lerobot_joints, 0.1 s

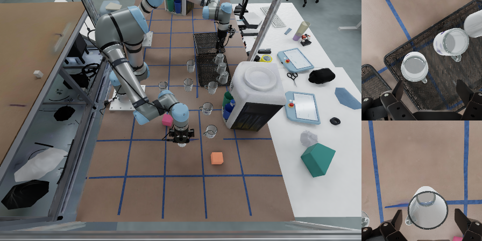R joints 34 -72 107 -127 -89 36, 423 -754 101, 0 0 -100, -100 3 0, 87. L joints -105 -136 -56 -73 84 13, 738 3 146, 4 -13 -99, -49 -87 10, 87. Camera 432 -1123 1004, -2 48 -88, 100 0 -2
{"right_j1.pos": 34.0, "right_j2.pos": -72.4, "right_j3.pos": 107.4, "right_j4.pos": -126.7, "right_j5.pos": -88.7, "right_j6.pos": 35.8, "right_grip.pos": 99, "left_j1.pos": -105.5, "left_j2.pos": -135.7, "left_j3.pos": -55.8, "left_j4.pos": -73.4, "left_j5.pos": 83.8, "left_j6.pos": 13.0, "left_grip.pos": 99}

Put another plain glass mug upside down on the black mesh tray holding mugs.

{"right_j1.pos": 34.1, "right_j2.pos": -71.9, "right_j3.pos": 107.9, "right_j4.pos": -127.6, "right_j5.pos": -88.8, "right_j6.pos": 35.8, "right_grip.pos": 100, "left_j1.pos": -104.9, "left_j2.pos": -131.4, "left_j3.pos": -63.4, "left_j4.pos": -67.0, "left_j5.pos": 78.2, "left_j6.pos": 15.6, "left_grip.pos": 100}
